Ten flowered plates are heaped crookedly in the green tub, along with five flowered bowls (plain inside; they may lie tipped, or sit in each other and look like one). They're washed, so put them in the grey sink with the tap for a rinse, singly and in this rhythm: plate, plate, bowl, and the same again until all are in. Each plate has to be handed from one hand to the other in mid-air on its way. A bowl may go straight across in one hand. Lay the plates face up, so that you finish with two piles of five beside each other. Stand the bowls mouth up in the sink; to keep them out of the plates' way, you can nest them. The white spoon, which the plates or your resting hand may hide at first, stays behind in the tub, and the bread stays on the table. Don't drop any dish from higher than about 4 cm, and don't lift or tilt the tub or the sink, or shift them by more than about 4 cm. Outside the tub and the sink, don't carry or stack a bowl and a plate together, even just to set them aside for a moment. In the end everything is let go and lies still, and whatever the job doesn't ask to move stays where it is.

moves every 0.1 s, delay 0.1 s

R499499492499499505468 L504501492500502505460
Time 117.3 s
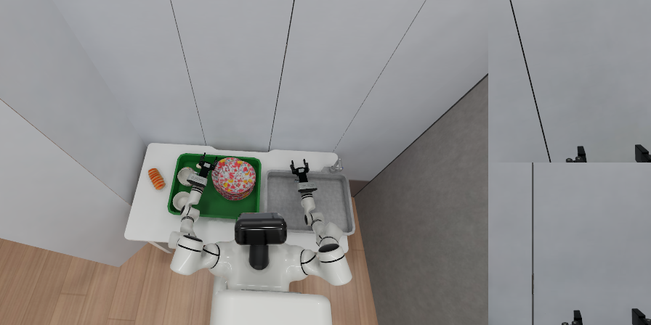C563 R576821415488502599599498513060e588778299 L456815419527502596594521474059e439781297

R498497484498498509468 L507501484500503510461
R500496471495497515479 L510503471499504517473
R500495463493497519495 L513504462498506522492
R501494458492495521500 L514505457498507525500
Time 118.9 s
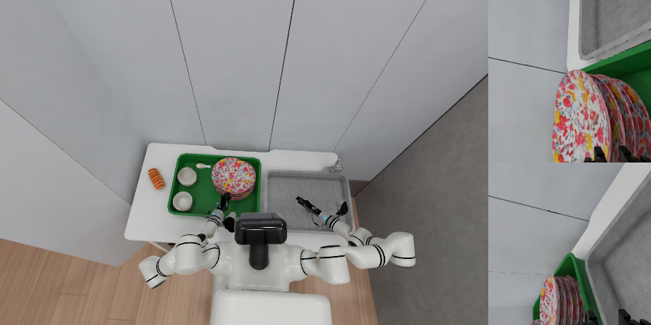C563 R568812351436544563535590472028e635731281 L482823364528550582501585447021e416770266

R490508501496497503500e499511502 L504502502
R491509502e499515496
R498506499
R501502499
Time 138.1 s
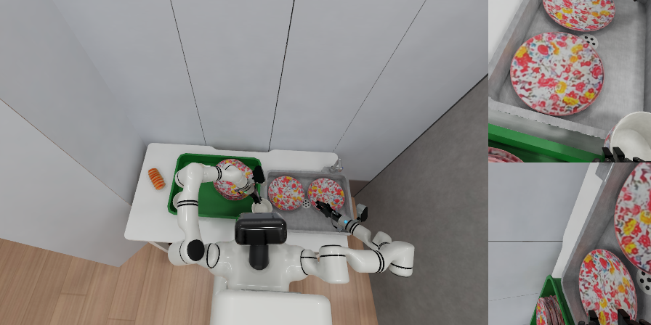C563 R594820352442544568529590466026e635736273 L528826356544590493521482404005e453719343

L556522481490495495496
L538520487493497496496
L522520492496498497496
L510511497
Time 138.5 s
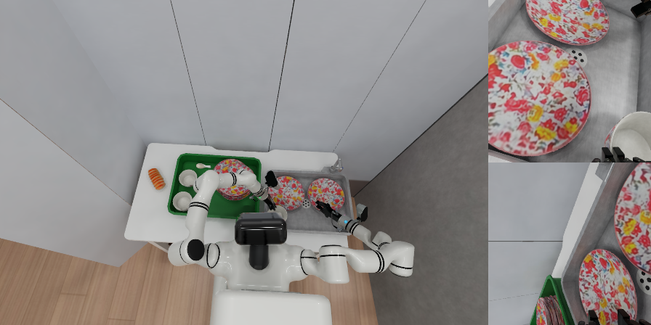C563 R594820352442544568529590466026e635736273 L543835351548587486524472407005e464732342

L507501499
L506496502e496506499
L505496502
L504498501
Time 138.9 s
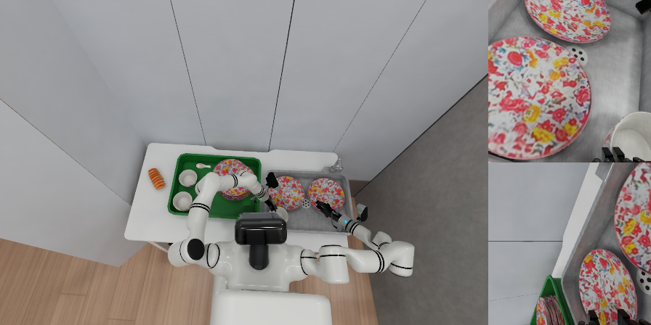C563 R594820352442544568529590466026e635736273 L543836351548586485524471408005e465736341

L504498502
L503498502
L501498501
hold
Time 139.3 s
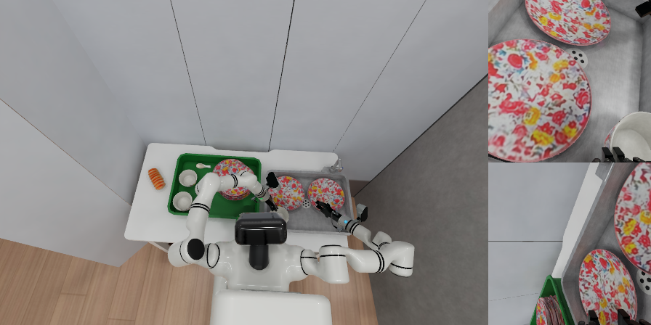C563 R594820352442544568529590466026e635736273 L544836351549586486525470408005e464736341

hold
hold
hold
hold
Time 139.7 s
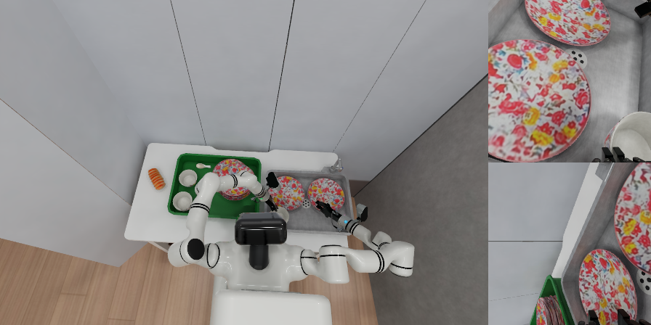C563 R594820352442544568529590466026e635736273 L544835351549586486525471408005e465737341

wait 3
L500510500502500503496
L499519500503500506496
L500520498503501505496
L501518498502501502496
L501516499e502520493
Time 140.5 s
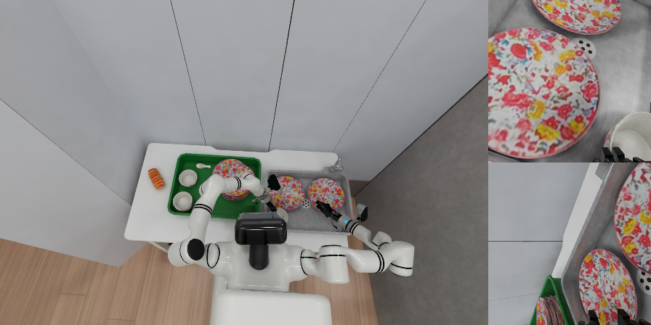C563 R594820352442544568529590466026e635736273 L544843351544589489527475407005e468739340

L500514499e500521493
L499508497499500500514
L499503497499500500514
L500500499500500500511
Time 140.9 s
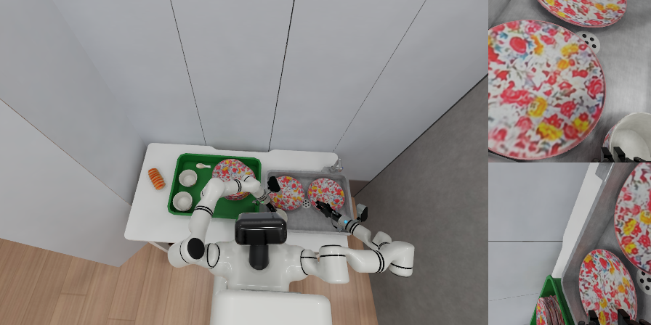C563 R594820352442544568529590466026e635736273 L544846351544589489527475407011e468744338

L499499499
L494488502
L490478504e483488508
L486465506503506498500e472481510
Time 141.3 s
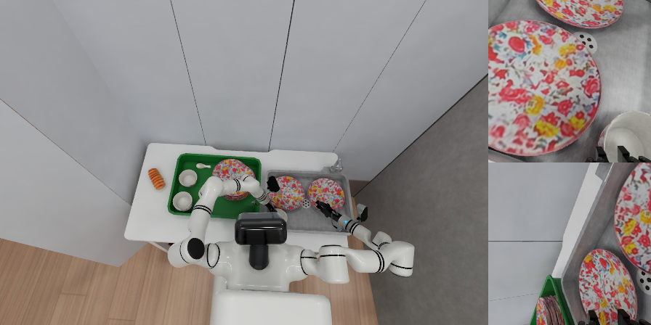C563 R594820352442544568529590466026e635736273 L542841351544589489527475407017e463740340

L484458504505512495500
L472470508512516492500
L461485510517519490500
L453495508518518489500
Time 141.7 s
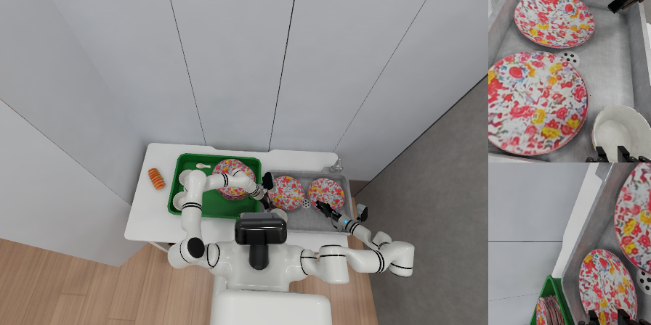C563 R594820352442544568529590466026e635736273 L532829353551586491501490401017e446735340

L454497509519515487500
L454499508518512488500
L454500507517509489500
L456499507518505490500
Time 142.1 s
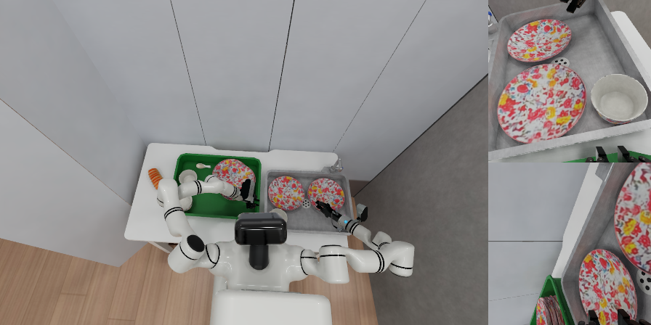C563 R594820352442544568529590466026e635736273 L515827356565576502478522405017e422740329

L456500506517502491500
L457500505519498493500e460512448
L457501505519493494500e465511442
L461501504519489499500
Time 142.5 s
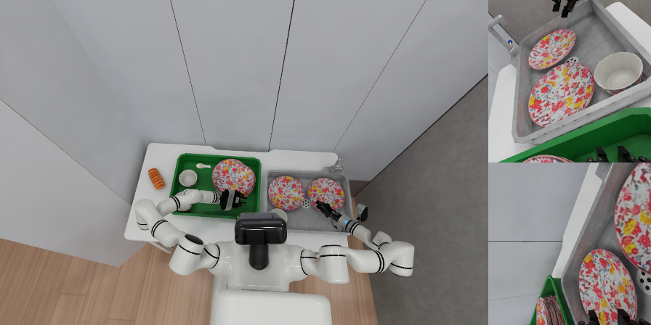C563 R594820352442544568529590466026e635736273 L499825359573565524480552417017e406744311

L464501504518485503500
L468498503520487505500
L467496507521488506500e493494488
L466497509520486507500
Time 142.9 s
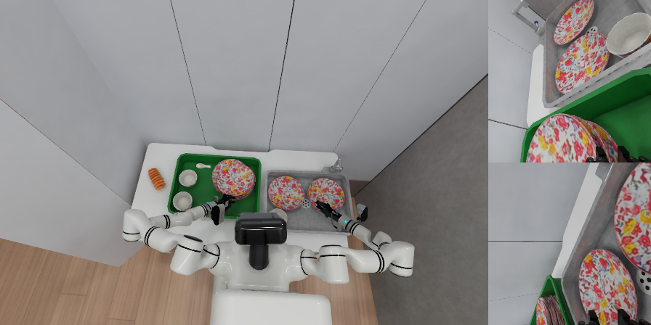C563 R594820352442544568529590466026e635736273 L485825361561557555490574434017e399742300

L465501505519485507500
L482509506512492503500e503529465
L496516509505498500500e507527477
L500512505
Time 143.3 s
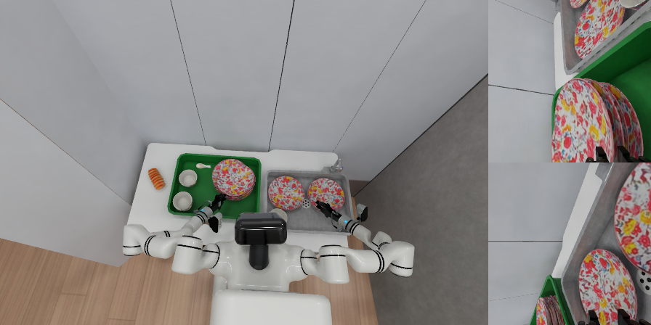C563 R594820352442544568529590466027e635736273 L476827365550548572493585448017e399749290

L501505500
hold
hold
hold
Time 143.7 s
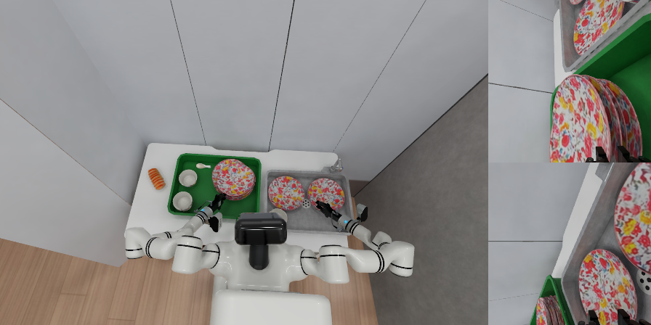C563 R594820352442544568529590466027e635735273 L476828365550548572493585448017e401752289

hold
R490496499500498500500 L504503504
R480492498500496500500 L507506508
R464484497500494500500 L509506511
R455480496500493500500 L509507511
R451480496500492501500 L509507511e508512503
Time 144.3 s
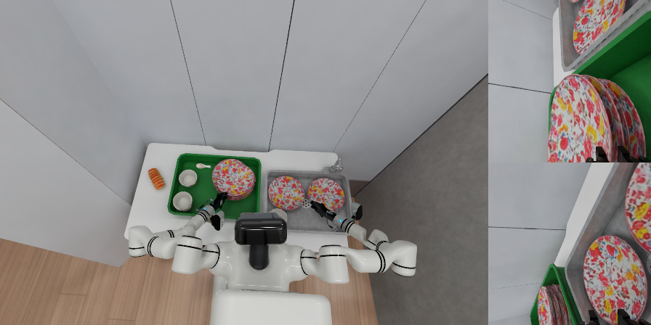C563 R581815351437545564531590468027e635733274 L479831369550549572493585448017e403755291

R454484497500493500500 L509507510e508512502
R466495503500496500500 L506505506500500500494
R478506507 L504503504500500500494
R490507505 L502501503500500500484
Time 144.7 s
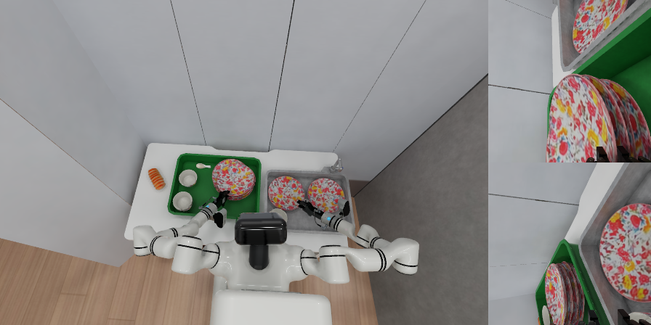C563 R567814351434545560533589470027e635731275 L481833372550548572492585448013e405758292

R496501502 L502500501500500500487
hold
L501500500
L501488498
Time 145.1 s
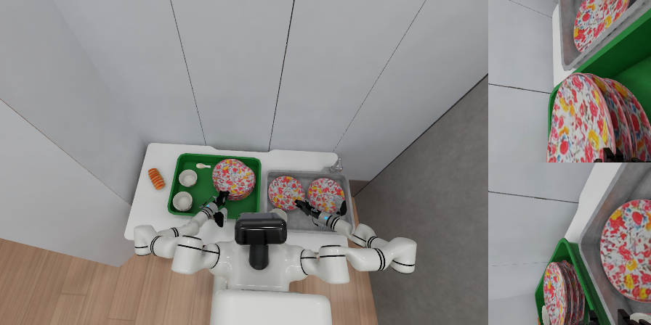C563 R566814351433545560533589470027e635733276 L481833372549548572493585448002e405757293

L502477497
L519475493502504500499
L535478489505507501499
L550484483505510501499e512514507
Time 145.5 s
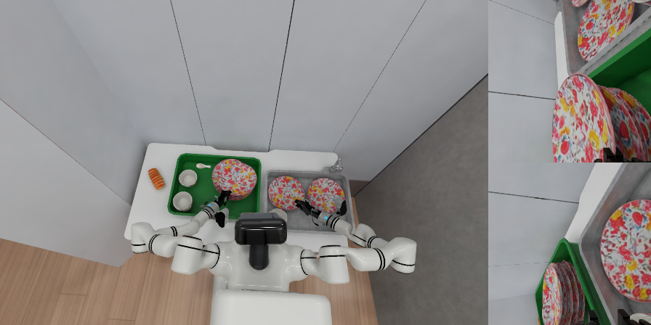C563 R566814352433545560533589470027e635733276 L488825369553547571488586451002e405756295

L556489482505510501499e518522505
L559491481505510500499
L559491481505510501499
L555491483505510501499
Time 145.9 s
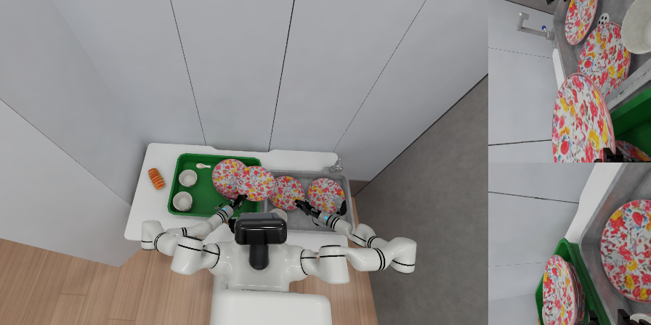C563 R566814352433545560533589470027e635733276 L510822362561545566477589460002e412763299

L553491483505509500499e526523501
L539494488504507500499e521521492
L528496490501504499499
L513498497
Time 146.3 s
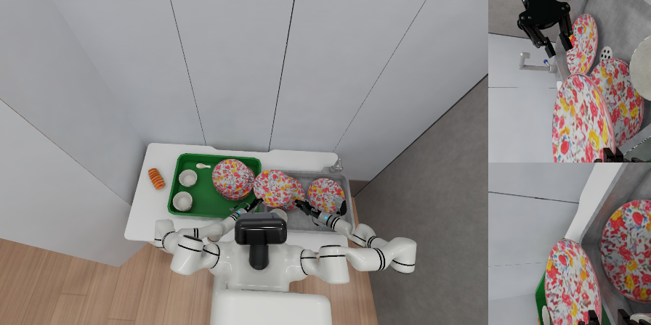C563 R566814352433545560533589470027e635733276 L527820357567542561473591468002e420770301

L505497499
hold
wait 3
R495506504501499502500
R490511508502499504500
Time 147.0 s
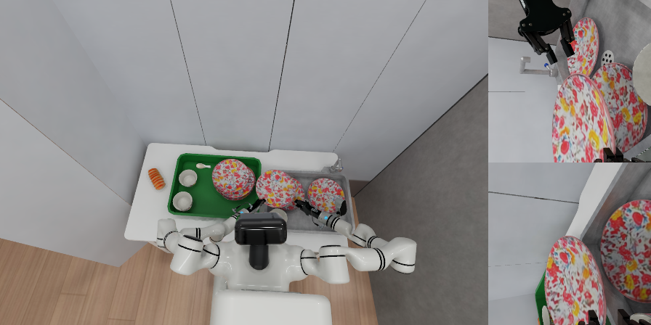C563 R566815352433544560532590470027e635735276 L528820356568542561472591469002e421770302

R484513511502500504500
R481512512502500503500 Le500504491
R483509512501500502487 Le500505489
R486507511500500501487
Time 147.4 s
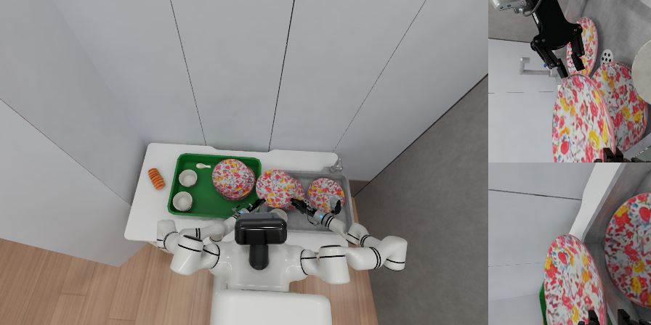C563 R560820356431540561529592472023e632742279 L528820356567542561472591469002e421771301

R492503507500500500477
R497501503500500500484
R499500501500500500494
Le501504491
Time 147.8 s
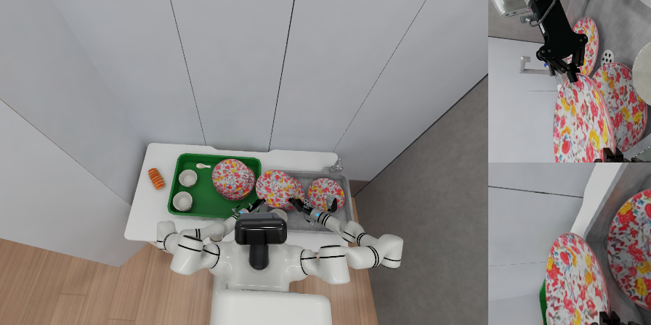C563 R558821358431540560529592473003e631745281 L528820356567542561472591468002e421771299

L501500499500500500523e500504490
L500500499500500499523
L492496492500500500516
L481492487
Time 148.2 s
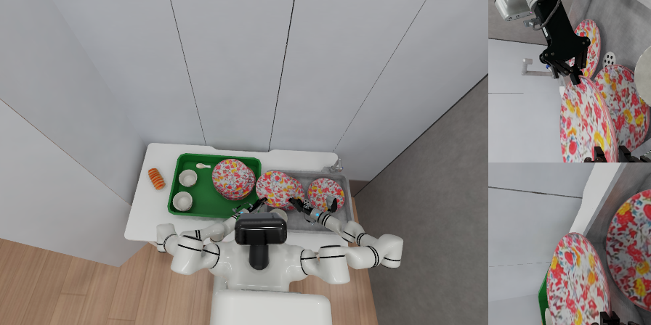C563 R559821358431540560529591472002e631745280 L528818355568541561473591469023e419771295

R510501499500503500498 L466495491501499502500
R521503498499506500498 L453501500503499503500e470484459
R539506495498510499498 L444509509504499504500e474485449
R551508494498513498498 L442514512504498505500
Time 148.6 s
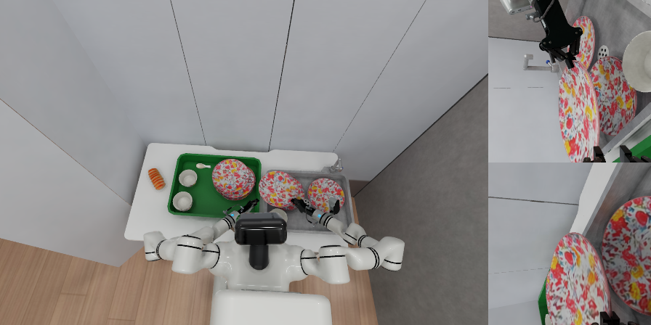C563 R564822358435541564527591470002e632744277 L515816354567540562472592472023e413767286

R559510492497515498498 L443517515505498506500
R561510491497516498498 L446516516504498505500
R563510492497516497498 L448516518503498504500
R563511491497516497498 L450514520503498503500
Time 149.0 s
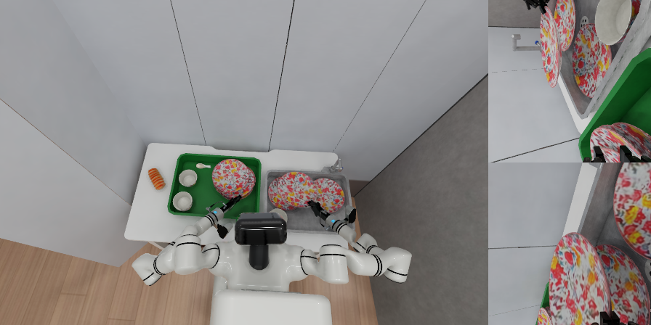C563 R590826355453545576522589460002e633742268 L491822362563540566464591479023e413767267

R563510492497516498498 L450512525504498503500e506505500
R562510491497516498498 L450512529504498503500e499503513
R556511493498514497498 L449510534504498503500
R550513494498513498498 L450510536505499504500
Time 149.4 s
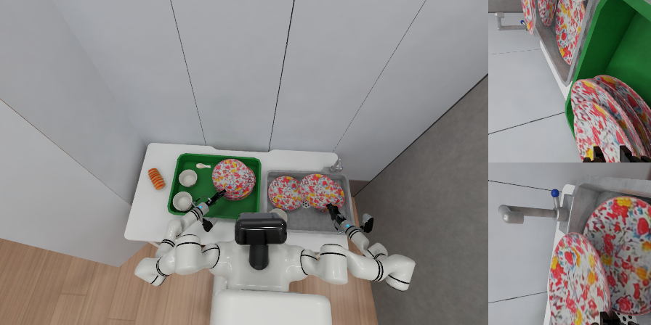C563 R615830353472550582515587452002e632742263 L470827373560539570460590483023e416770269

R529516499499508499498e498510507 L455510536505499503500
R512519503e496515512 L460509534505499502500
R500510506 L480511526503499501500
R500502503 L497513520
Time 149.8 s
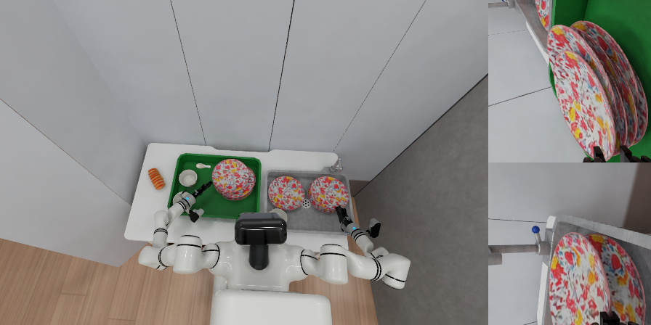C563 R623837353479551583512586451002e631745264 L454832387557539573456589487023e417772281

L504507509
L501500503
L499499499
L498499499
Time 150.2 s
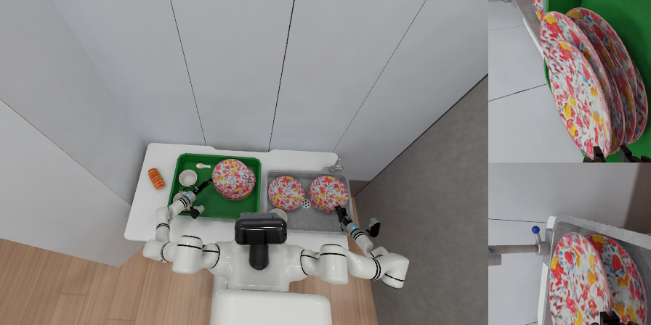C563 R623836353479551583512586451002e631746265 L455834389557538572456589488023e419773286

L498499499
L498499499
L498500498
L498500499
hold
